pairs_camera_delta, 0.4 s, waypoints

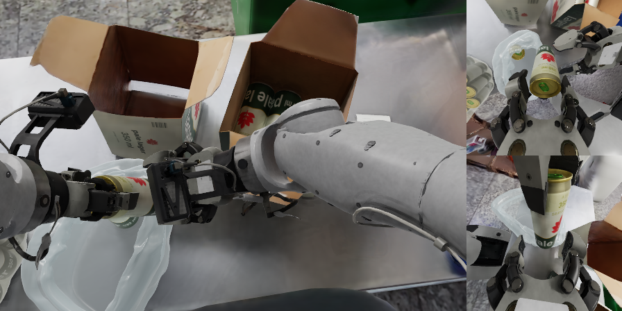R -108 54 659, -86 27 43, -23 -96 13, 77. L -163 54 606, 31 8 95, 95 6 -32, 61. Camera 912, 0 -35 -94

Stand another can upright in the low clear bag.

R: position x=+16 y=-11 z=-10 rotation rx=+1.0 ry=+0.8 rz=-2.3 grip=-19 | L: position x=+3 y=-11 z=+10 rotation rx=-9.3 ry=-11.2 rz=-7.9 grip=-29
